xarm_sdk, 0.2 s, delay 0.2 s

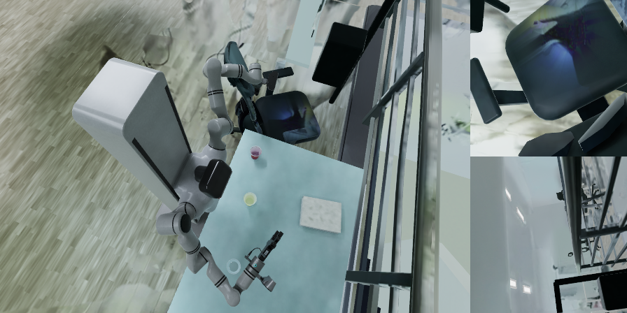R 397 -93 292, 31 94 11, -11 15 -98, 64. L 46 658 284, -2 45 -89, 9 -89 -45, 0. Camera 266 -294 1454, -15 39 -91, 93 36 0
right.set_servo_cartesian([397.1, -92.6, 291.9, -83.5, 8.7, -17.1])
right.set_gripper_position(845)
left.set_servo_cartesian([45.8, 658.4, 283.7, -153.4, -1.2, 5.4])
left.set_gripper_position(0)

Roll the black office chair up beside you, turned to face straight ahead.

right.set_servo_cartesian([396.9, -92.3, 291.9, -83.5, 8.8, -17.0])
right.set_gripper_position(850)
left.set_servo_cartesian([-59.4, 673.9, 282.5, -151.8, -0.9, 10.9])
